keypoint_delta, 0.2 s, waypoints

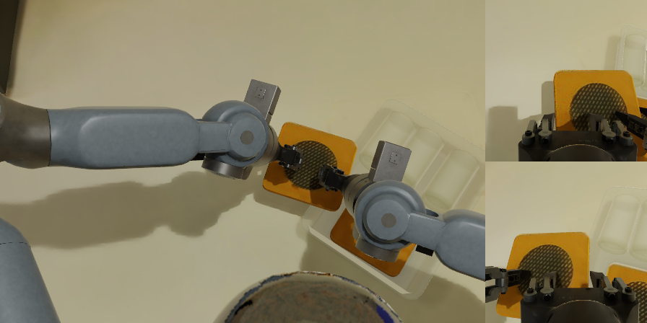R 173 1022 428, -9 83 55, 95 24 -21, 51. L 77 1021 460, 30 91 29, 90 -18 -39, 53. Camera 1128, 0 91 40, 100 0 0

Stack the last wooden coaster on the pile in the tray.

R554498447516504503505500497 L580499455503499481520499494
